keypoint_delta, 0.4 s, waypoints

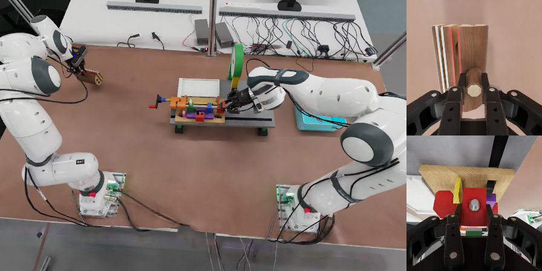R 112 908 571, -72 70 4, -2 4 -100, 37. L -718 965 842, 2 100 1, -28 1 -96, 21. Camera 1113, 1 91 41, 100 -1 0

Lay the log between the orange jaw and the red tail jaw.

R500500500499502463500498537 L659437452501500517487501476
